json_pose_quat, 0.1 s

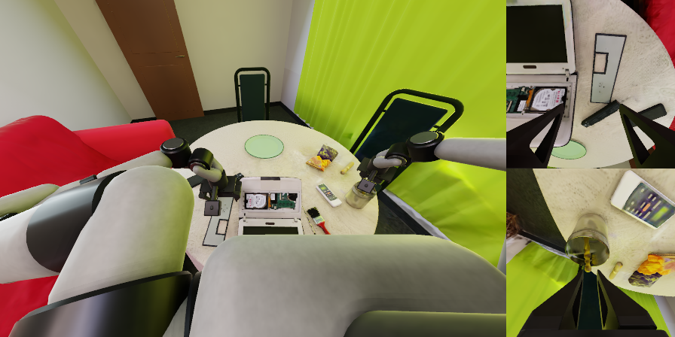R 439 -413 143, 14 -30 -94, 71 70 -11, 22. L 344 173 156, 0 -2 -100, 2 100 -2, 89. Base. Camera 61 61 602, 70 1 -71, 0 -100 -1
{"right": {"position": [0.439, -0.413, 0.143], "rotation": [0.124, 0.373, 0.913, -0.113], "gripper": 0.022}, "left": {"position": [0.344, 0.173, 0.156], "rotation": [0.002, 0.011, 1.000, -0.009], "gripper": 0.089}, "base": [0.000, 0.000, 0.000]}

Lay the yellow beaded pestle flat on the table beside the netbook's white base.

{"right": {"position": [0.435, -0.414, 0.142], "rotation": [0.121, 0.374, 0.913, -0.113], "gripper": 0.023}}
